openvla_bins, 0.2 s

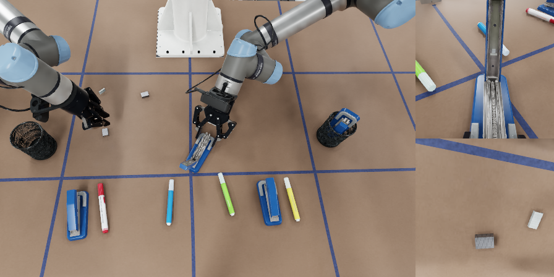R -319 -60 824, 29 33 90, -22 -89 40, 28. L -6 5 871, -36 86 37, -88 -44 16, 57. Camera 807, 5 -42 -91

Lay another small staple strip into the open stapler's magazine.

109 120 137 127 135 142 82 128 128 128 128 128 128 50
